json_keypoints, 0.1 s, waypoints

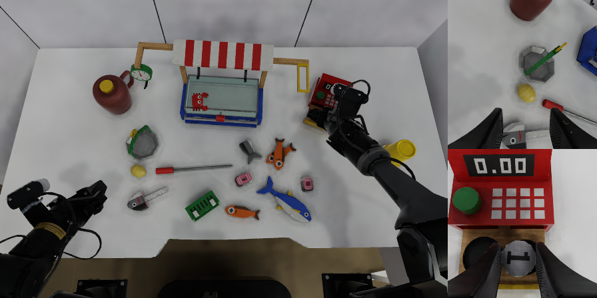R 450 -298 45, 58 -21 -79, -37 -93 -2, 28. L 234 271 167, 68 -11 -73, 31 -86 41, 38. Camera 127 2 757, 31 -1 -95, -2 -100 0
{"right": {"points": [381.1, -272.6, 139.4, 459.1, -275.8, 45.2, 441.4, -320.1, 44.2]}, "left": {"points": [152.7, 283.8, 254.4, 242.6, 245.8, 178.7, 224.8, 295.8, 154.9]}}

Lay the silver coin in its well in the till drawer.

{"right": {"points": [381.7, -278.2, 138.5, 458.6, -285.5, 44.4, 443.0, -323.7, 43.6]}, "left": {"points": [154.0, 285.8, 256.0, 246.0, 248.2, 182.6, 228.5, 298.9, 158.2]}}
